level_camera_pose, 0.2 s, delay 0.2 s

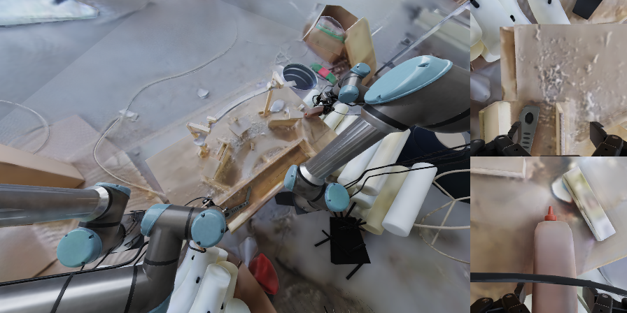R 650 730 593, 0 100 0, -27 0 96, 74. L -25 644 -57, 1 100 3, -59 -2 80, 88. Camera 765, 8 95 31, 100 -9 0
R662682398500600500473500596074 L494661236501600503441498580088

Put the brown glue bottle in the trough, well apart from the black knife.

R662680398500600500473500596013 L494661236501600503441498580087
